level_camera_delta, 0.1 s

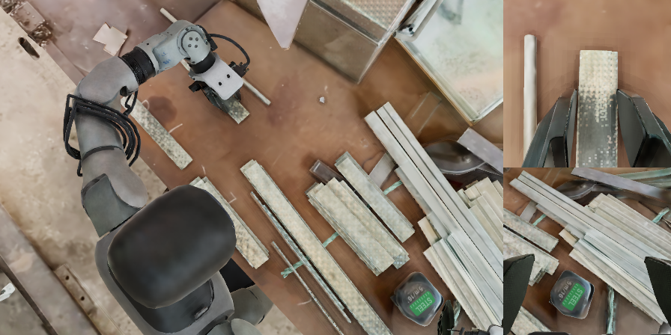R 336 869 -81, 24 60 76, 94 4 -33, 82. L -42 1076 310, 43 76 -48, -74 -1 -67, 30. Camera 1090, 0 99 17, 100 0 0

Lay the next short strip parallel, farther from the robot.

R500500500500500500501 L499502501501500501489
